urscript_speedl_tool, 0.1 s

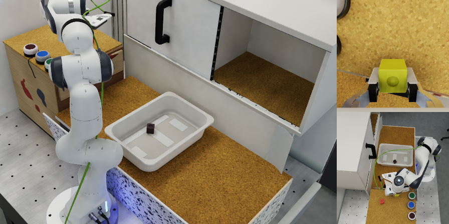R -375 1001 1639, 0 100 0, 45 0 89, 38. Camera 1254, 3 64 77, 100 -5 0

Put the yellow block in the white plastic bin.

speedl(in_tool([-0.144, -0.047, 0.022, 0.00, 0.00, 0.00]), a=5)
rq_move(255)
